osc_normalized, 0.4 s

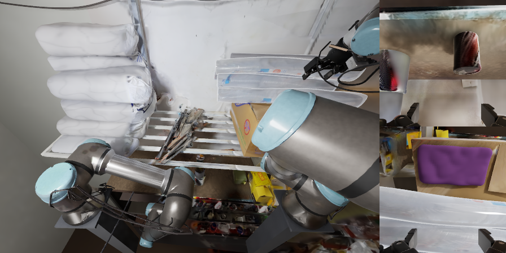R 374 -526 982, 48 -1 -88, 1 100 -1, 87. L 341 102 135, 92 -10 -37, 11 99 0, 88. Camera -254 2 1236, 76 2 -65, 2 -100 -1

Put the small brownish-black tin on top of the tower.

[0.000, 0.000, 0.000, 0.000, 0.000, 0.000, -1.00, 0.000, -0.003, 0.003, 0.000, 0.000, 0.000, -1.00]
